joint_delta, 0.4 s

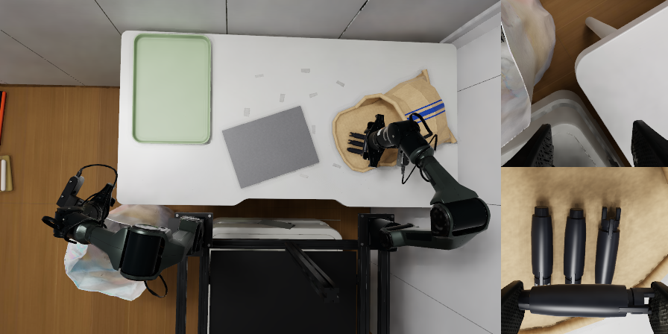R joints 10 102 -55 0 50 110, 283 -254 83, -2 0 -100, -99 15 2, 71. L joints 80 93 -50 -8 52 22, 72 563 115, 8 -1 -100, 88 -47 8, 43. Camera 160 190 1116, 4 -6 -100, 2 -100 6

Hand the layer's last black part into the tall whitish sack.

R550478486604508413459 L401458517429559516501
